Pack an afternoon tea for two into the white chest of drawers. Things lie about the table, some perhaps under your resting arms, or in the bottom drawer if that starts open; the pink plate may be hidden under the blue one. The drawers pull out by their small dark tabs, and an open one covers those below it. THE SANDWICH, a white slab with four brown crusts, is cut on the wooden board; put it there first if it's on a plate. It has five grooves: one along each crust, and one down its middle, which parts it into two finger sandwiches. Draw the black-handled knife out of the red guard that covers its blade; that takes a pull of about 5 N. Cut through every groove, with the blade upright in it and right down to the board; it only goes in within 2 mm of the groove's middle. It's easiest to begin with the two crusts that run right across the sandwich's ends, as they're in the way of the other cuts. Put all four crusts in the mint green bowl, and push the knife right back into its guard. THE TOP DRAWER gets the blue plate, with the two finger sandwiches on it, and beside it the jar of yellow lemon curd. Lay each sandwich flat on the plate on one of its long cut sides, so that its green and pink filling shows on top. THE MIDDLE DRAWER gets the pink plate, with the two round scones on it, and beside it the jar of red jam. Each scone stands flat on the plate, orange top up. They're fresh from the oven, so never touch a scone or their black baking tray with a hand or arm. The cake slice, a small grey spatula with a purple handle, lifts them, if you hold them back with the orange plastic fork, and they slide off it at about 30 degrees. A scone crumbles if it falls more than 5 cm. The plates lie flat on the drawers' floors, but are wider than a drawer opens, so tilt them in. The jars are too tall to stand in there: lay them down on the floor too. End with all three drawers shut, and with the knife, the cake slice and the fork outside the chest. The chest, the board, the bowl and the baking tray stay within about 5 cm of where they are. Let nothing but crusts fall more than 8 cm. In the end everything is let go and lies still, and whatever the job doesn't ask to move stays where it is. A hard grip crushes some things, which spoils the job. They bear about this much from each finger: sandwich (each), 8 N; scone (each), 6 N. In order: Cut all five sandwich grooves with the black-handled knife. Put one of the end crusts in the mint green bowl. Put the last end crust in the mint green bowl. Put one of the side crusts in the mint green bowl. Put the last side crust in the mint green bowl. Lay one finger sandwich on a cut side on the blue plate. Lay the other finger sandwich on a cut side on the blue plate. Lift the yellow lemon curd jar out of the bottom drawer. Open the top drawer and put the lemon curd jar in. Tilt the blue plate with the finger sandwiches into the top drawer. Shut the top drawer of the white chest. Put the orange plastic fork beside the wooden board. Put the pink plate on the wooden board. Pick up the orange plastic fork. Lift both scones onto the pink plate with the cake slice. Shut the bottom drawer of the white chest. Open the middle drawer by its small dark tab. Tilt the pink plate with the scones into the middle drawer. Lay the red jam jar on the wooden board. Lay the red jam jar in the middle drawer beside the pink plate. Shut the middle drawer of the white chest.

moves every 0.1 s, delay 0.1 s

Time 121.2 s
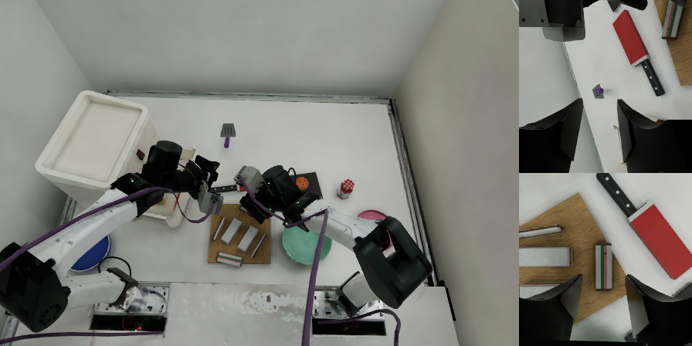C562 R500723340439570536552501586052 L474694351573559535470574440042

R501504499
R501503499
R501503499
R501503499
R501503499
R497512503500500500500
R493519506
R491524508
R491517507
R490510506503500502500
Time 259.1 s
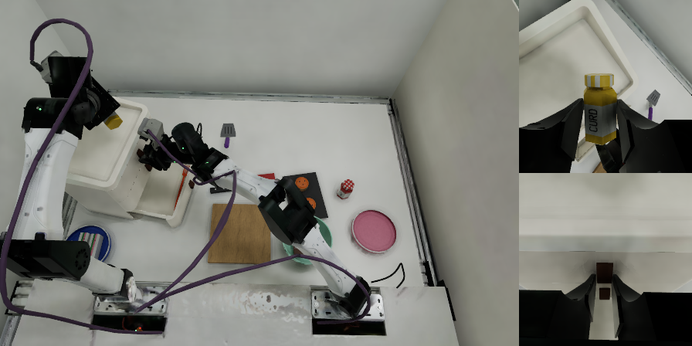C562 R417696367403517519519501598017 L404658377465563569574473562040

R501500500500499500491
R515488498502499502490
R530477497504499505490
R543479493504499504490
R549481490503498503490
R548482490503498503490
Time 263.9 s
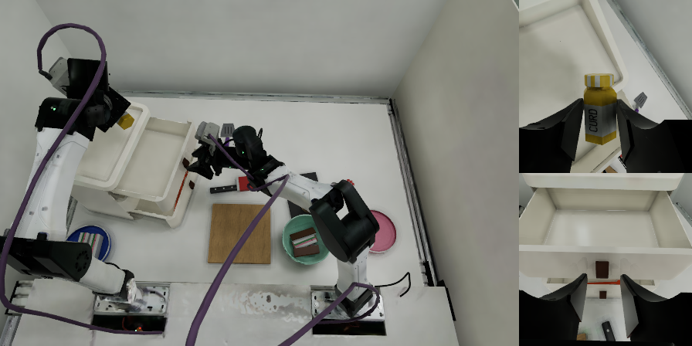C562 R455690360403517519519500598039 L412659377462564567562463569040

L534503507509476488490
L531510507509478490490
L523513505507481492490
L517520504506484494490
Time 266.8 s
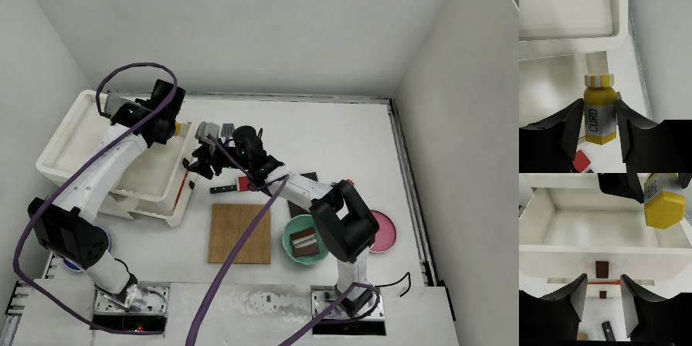C562 R455690360403517519519500598039 L434677381454565561530447579040

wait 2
R509501502498503498500 L498498503503500498490
R518501504497505496500 L494497506507500497490
R532498505496508494500 L492504506506500497490
R545494507495510493500 L490508505505500498490
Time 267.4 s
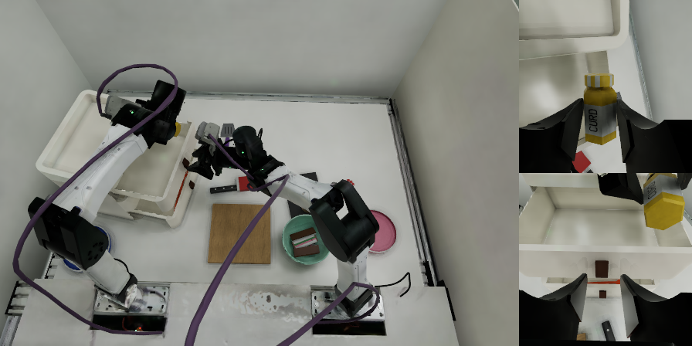C562 R456691360404518519520501598039 L434679381454565561530447579040

R544487506496510494500 L492502505505500497490
R545478506499510495500 L492501506506500497490
R545478504499510495500 L492503506506500497490
R539488500498508494500 L493502505506501497490
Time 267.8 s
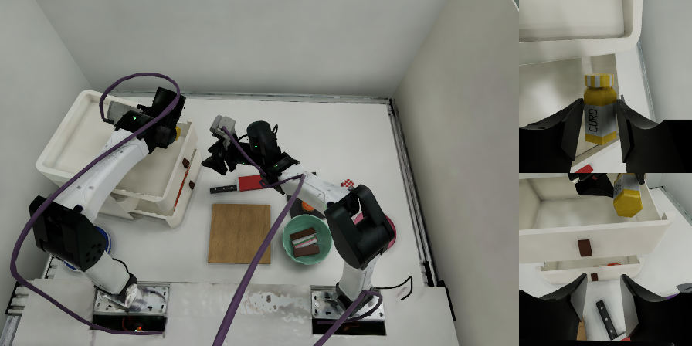C562 R466689363406523527528503596039 L432683381453564561530447579040

R536488502498507495500 L494504506506501497490
R531486503500506497500 L495505507506501497490
R523490500500504497500 L497510506505501497490
R517492498500503498500 L497513505504501497490
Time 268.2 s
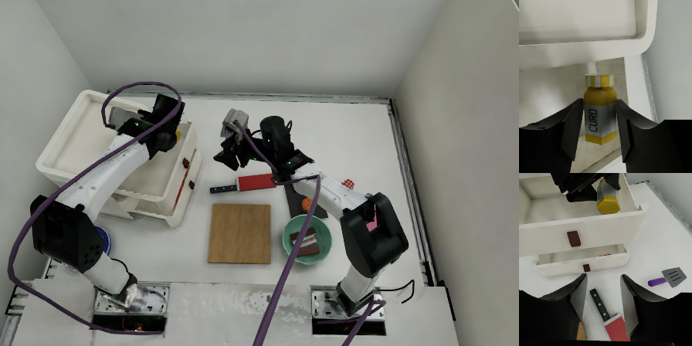C562 R476685366409526534536503593039 L431689382453563561530446579040

R511494495 L496516502502501498490
R508497494 L496518500500501498490
R508497494 L496513501499500498490
R508496494 L497509502
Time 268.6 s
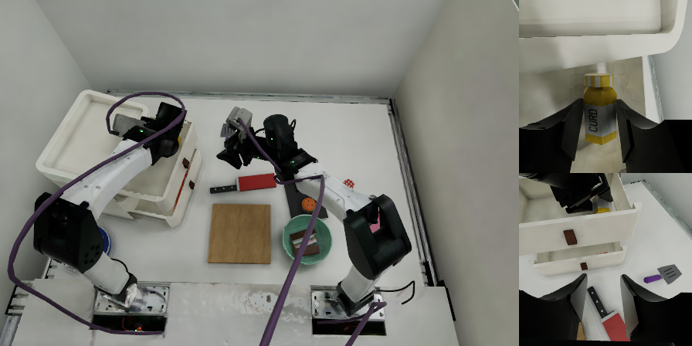C562 R477684366410526535537503593039 L431695381453564561530447579040

R507495495 L498505504500501498514
R505495498 L498505504500501498508
R503498500 L498505503500501498506
R501503501 L497506502
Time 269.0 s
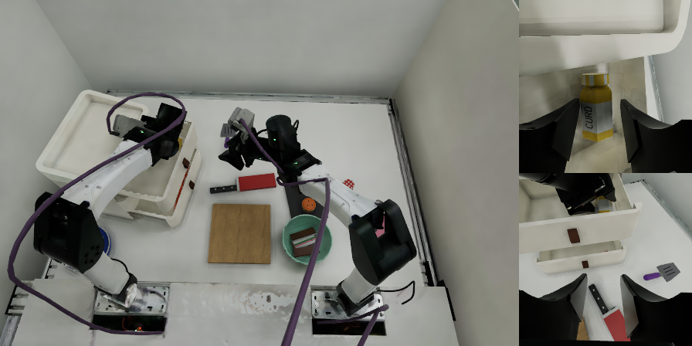C562 R479682364410526536537502593039 L431696382453563561530446579049

R500505501 L497507501
R499504500 L498506500
R499503500 L500505499
R499502501 L501504499
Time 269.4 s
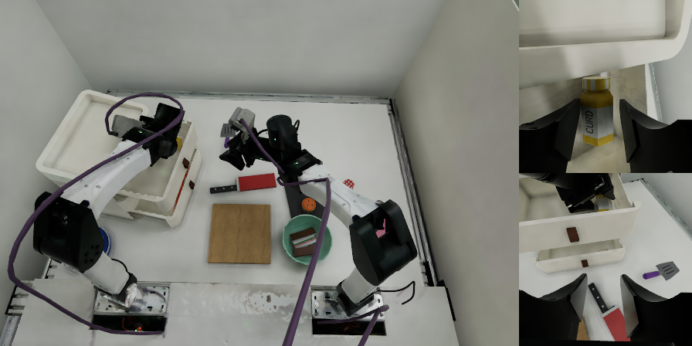C562 R479682364411527536538502593039 L430697382453564561529446579048

L501502499
L500487494498500500500
L499474489
L499467487498500501500
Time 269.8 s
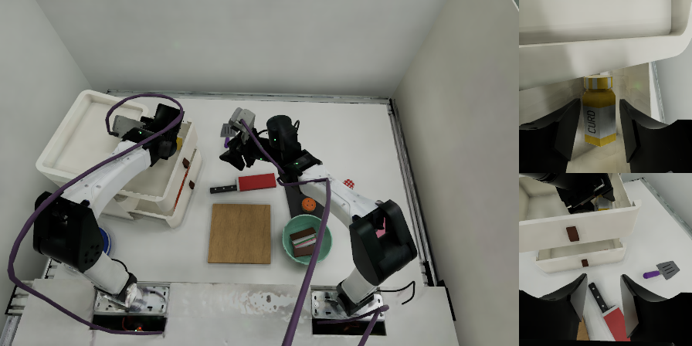C562 R479683364411527536538502593039 L430697382454565560530447580048

L501459489
L502458490
L501460491
L500467492
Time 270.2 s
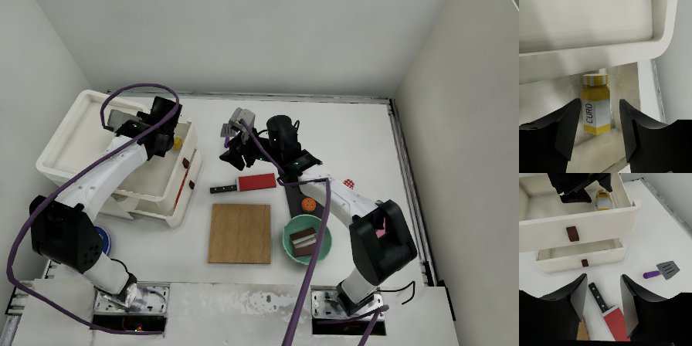C562 R479683364411527536538502593039 L430691380454566559530449581048

L501472494
L503474496
L504474499503499499500
L505476501504499499500
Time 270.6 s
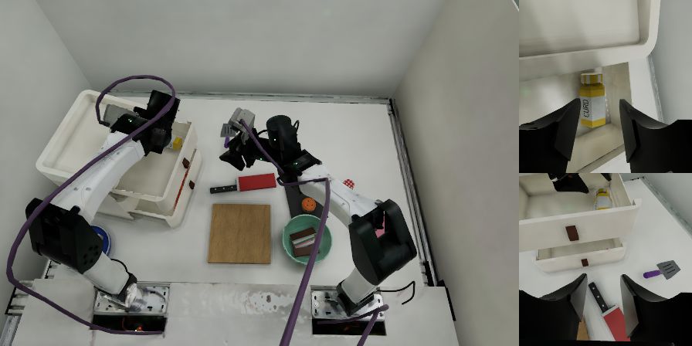C562 R479683364411527536538502593039 L429685380453566559531450581048

R499498500 L505480501503499499500
R499497500 L506482501503499500500
R500497500 L506483502
R499497500 L506488502
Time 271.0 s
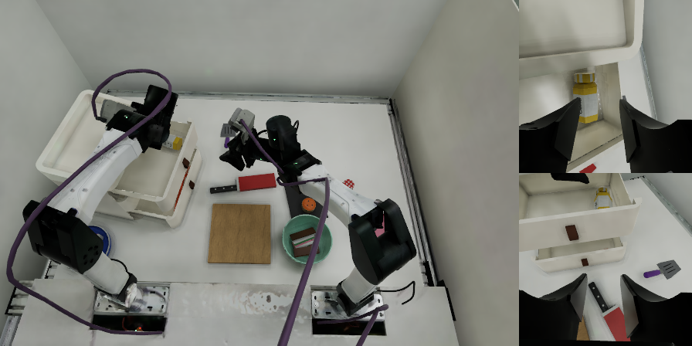C562 R479683364411528536538503593039 L430681380454565560530448580048

R499498500 L505492500
R499497500 L504493499
R499497500 L504493499
R499498500 L504492500
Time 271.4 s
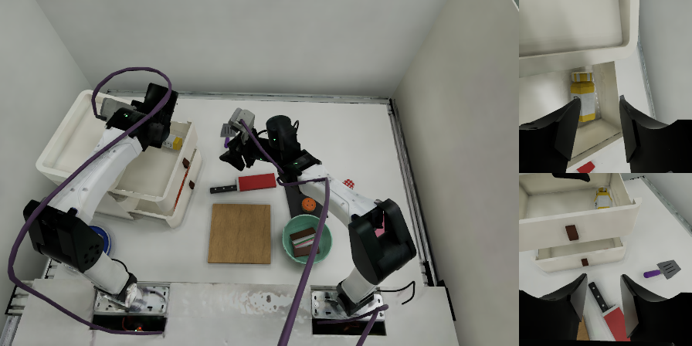C562 R479683364411528536538503593039 L430680381454565560530448580048

R499497500 L503493500
R500498500 L500495500
R500498500 L498498500
R499498500 L497499500
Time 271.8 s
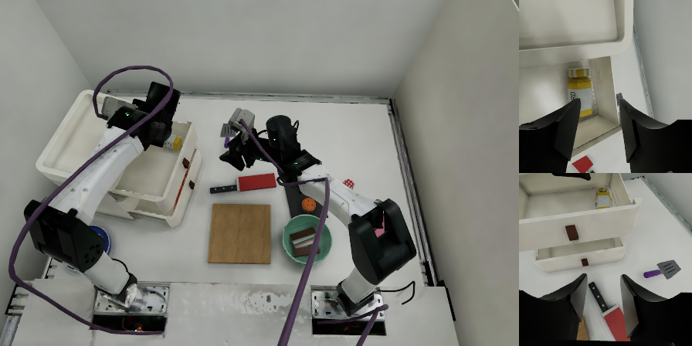C562 R479683364411528536538503593039 L431679381454565561530447579048

R500498500
hold
hold
hold
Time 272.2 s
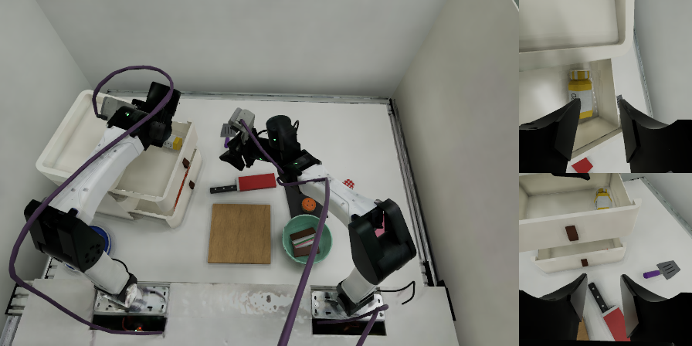C562 R479683365411527536538502593039 L431679381453564561530447579048

L496495488498506501500
L492490475496511503500
L488487462494516505495
L487484452493520505495
L488486452492521505500
L487493452490521506500
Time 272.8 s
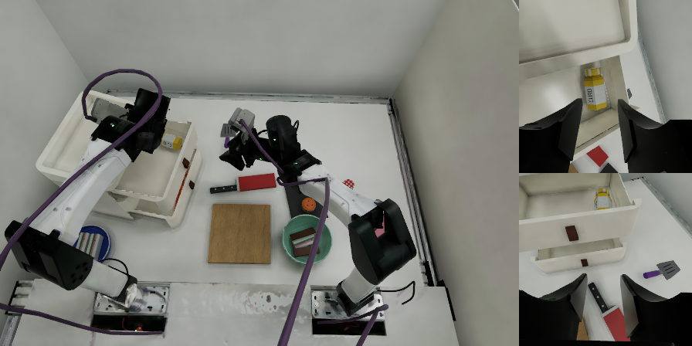C562 R479683365411527536538502593039 L428673371457564564541450576043

L487500452488521507500
L488504451487521507500
L488503450488522507493
L488502449488522506493
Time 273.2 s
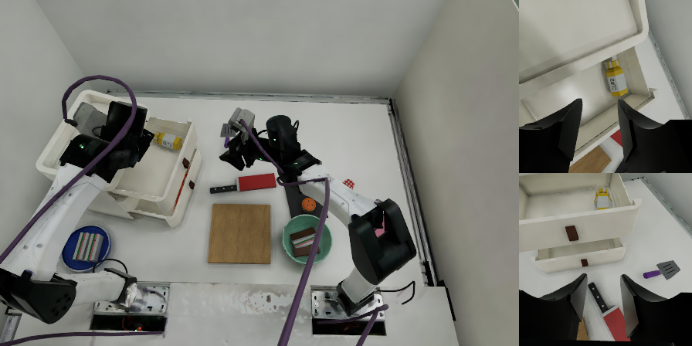C562 R479683365411527536538502593039 L424669358464565567556457571042

L488503449488523506495
L489505449488524507500
L491508449488525507500
L494510453488524506500
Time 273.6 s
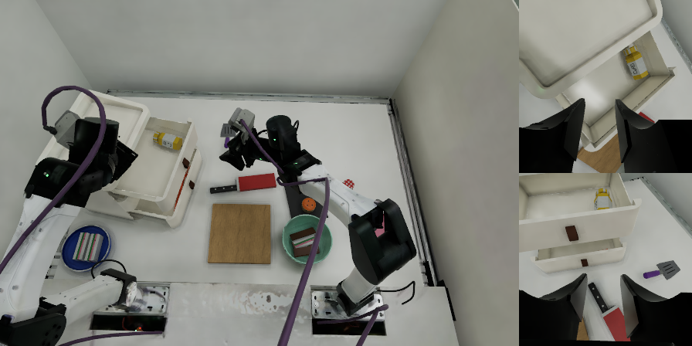C562 R479683365411527536538502593039 L419666344471567569569465563037

L493514455489527507494
L493518457489530507494
L490528460490533509492
L491532465491536509500
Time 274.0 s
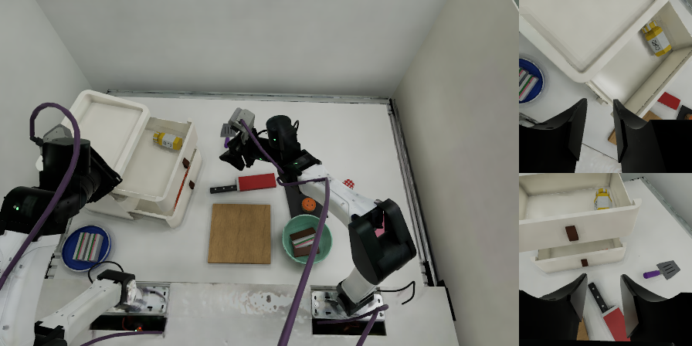C562 R479683365411527536538502593039 L413667331478570568582475552031

L493539472492535509494
L494541479493534508500
L497538485495532507500
L497539490497529506500
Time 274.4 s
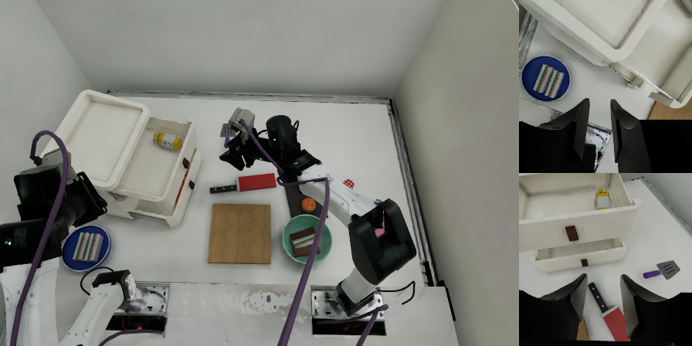C562 R479683365411527536538502593039 L406677319484574565592488537025

L497538493499527505500
L495539493501525505500
L498527499503521503500
L497527501504521504495
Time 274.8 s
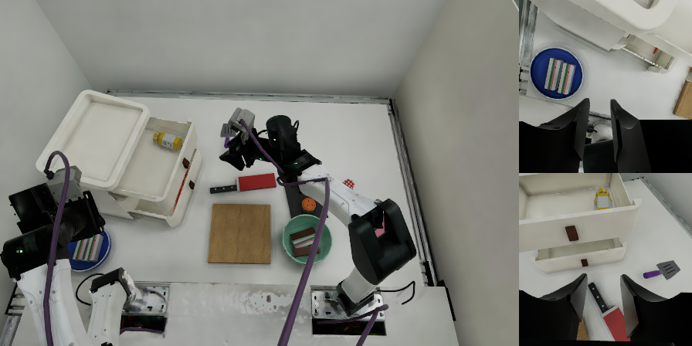C562 R479683365411527536538502593039 L401690313489579560597495524025

L496529501504521504495
L493538498503520504500
L494530500504516503500
L494528502505517503500
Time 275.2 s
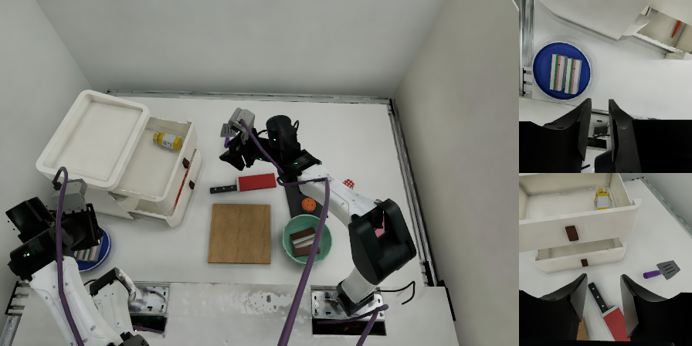C562 R479683365411527536538502593039 L397700309492582557599500515021

L492529502505517503500
L488535500504515502500
L491532501504514501500
L495528505505513500500
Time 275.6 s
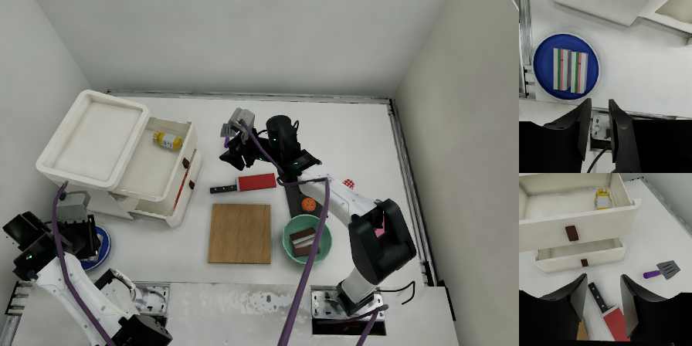C562 R479683365411527536538502593039 L393709305493584554600503509021

L499524508506511500500
L501522509507509499500
L502520509507507498500
L502517509507505498500
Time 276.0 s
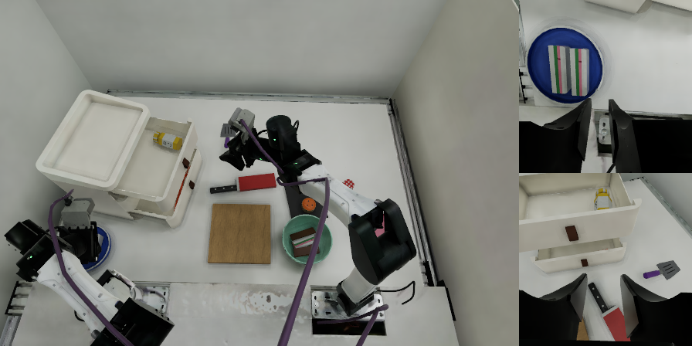C562 R479683365411527536538502593039 L391716304495585552600504503021

L503514510507505497500
L504513510507505497500
L504512509507504497500
L505513508506504497500
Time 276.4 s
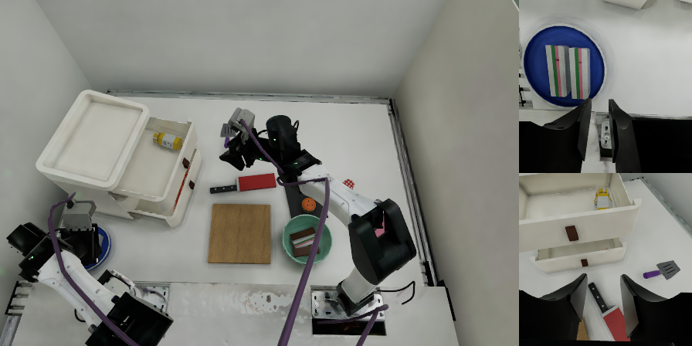C562 R479683365411527536538502593039 L390720303496585552600504502021

L505512508507503497500
L505509509507503497500
L506507509507503497500
L506505509507504496500
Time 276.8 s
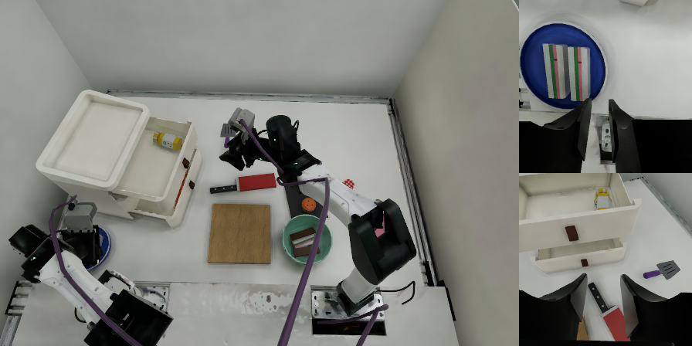C562 R479683365411527536538502593039 L390722303496586552600504502021

L507505509507504496500
L508505509507504496500
L508504509507504497500
L507502508506503497500
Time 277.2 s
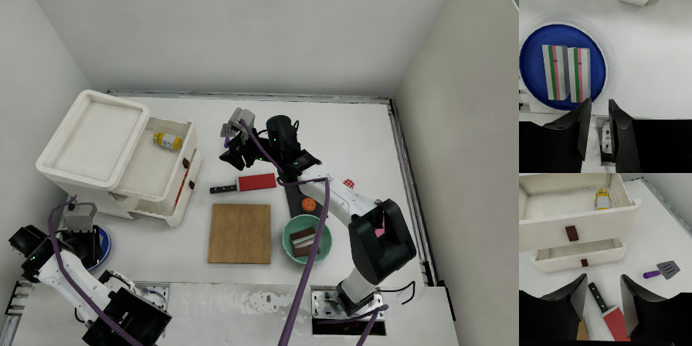C562 R479683365411527536538502593039 L390723303497585552600503501021

L505500507506502498500
L503498506505502498500
L502499504503501499500
L502499502
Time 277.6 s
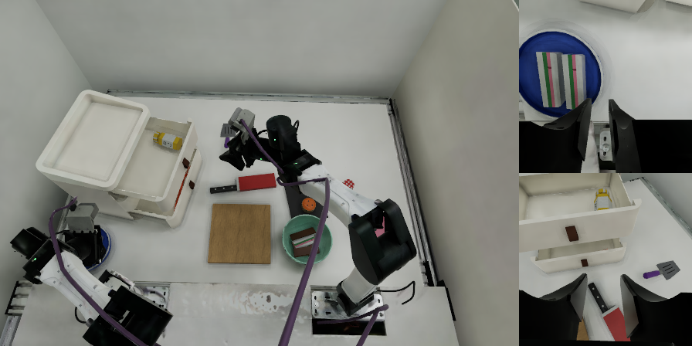C562 R479683365411527536538502593039 L391724305500583555600501500021

hold
hold
hold
L496508505500499501500
L492515510501498503500
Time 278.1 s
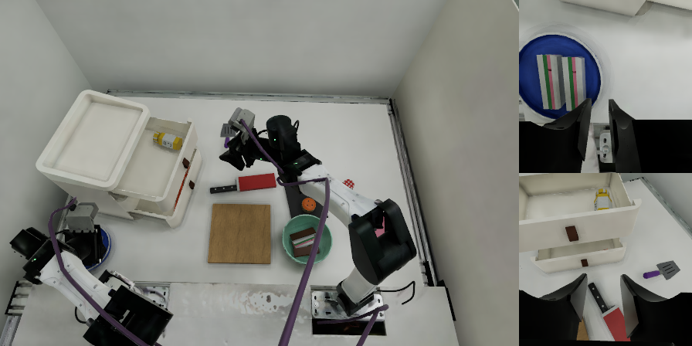C562 R479683365411527536538502593039 L391724306500582557600501499021

L492514510501498503500
L493513508500497502500
L494510505499497502500
L496513503498497501500
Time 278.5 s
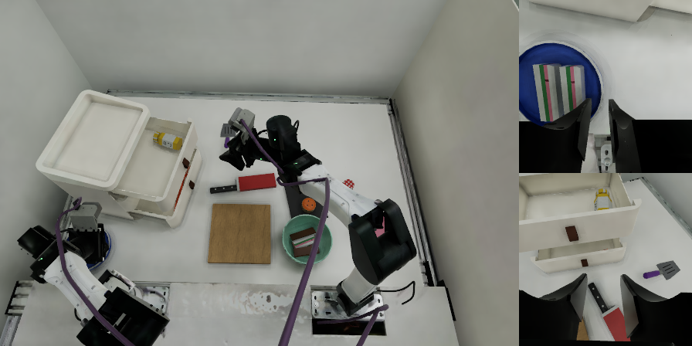C562 R479683365411527536538502593039 L391727308500581559600502498021

L497514502498497501500
L495514502498497501500
L493512502498497502500
L493509502498497502500
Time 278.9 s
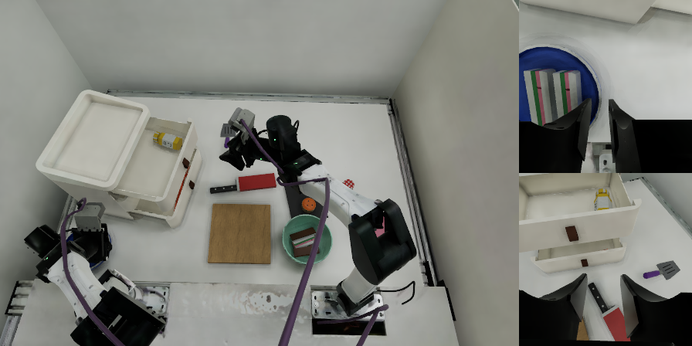C562 R479683365411527536538502593039 L391731310501580559600501497021

L495508500497497502500
L497508499497498501500
L499509497496498500500
L500510496496498499500
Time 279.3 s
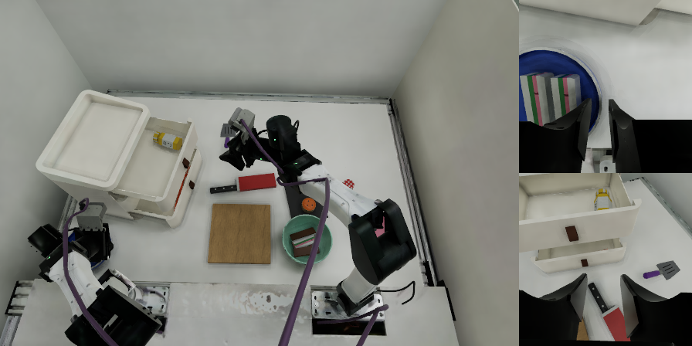C562 R479683365411527536538502593039 L391733311501580560600501497021

L500508496496498500500
L499505497496498500500
L497503497497498501500
L496502497497497501500
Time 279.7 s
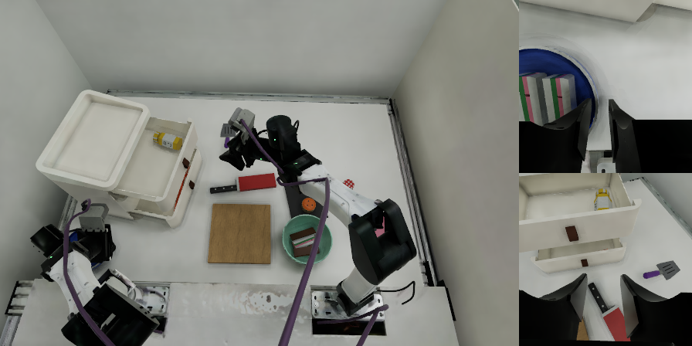C562 R479683365411527536538502593039 L392735310503581558600499497021

L496502497497497501500
L496502497497497501500
L496502498498498501500
L497501498
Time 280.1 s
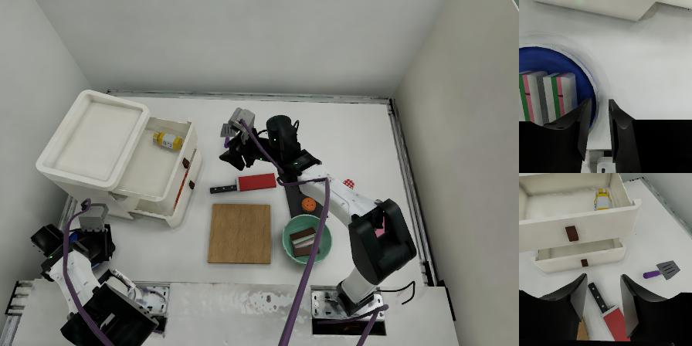C562 R479683365411527536538502593039 L392735310501582557600500498021

hold
hold
hold
hold
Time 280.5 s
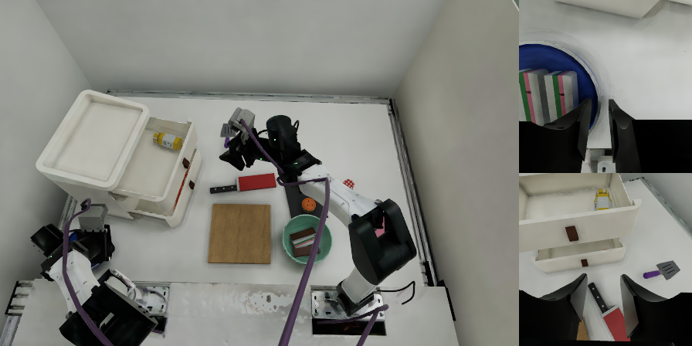C562 R479683365411527536538502593039 L391736309501583556600500499021

L500499500500500500479
L500500501500500500479
L500500501500500500487
hold
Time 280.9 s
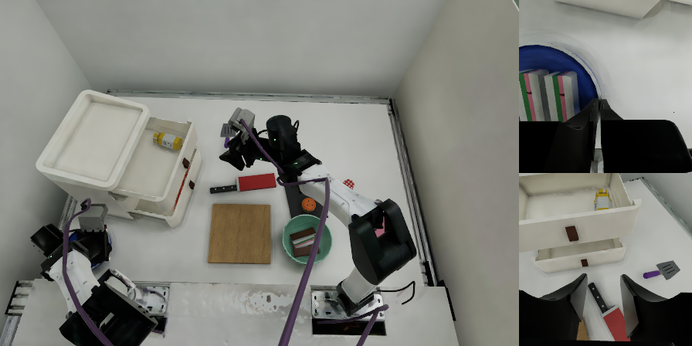C562 R479683365411527536538502593039 L391736309501583556600500499004

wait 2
L508483494498500497497
L515467487496500495497
L514448483496499495497
L508435483497497498497
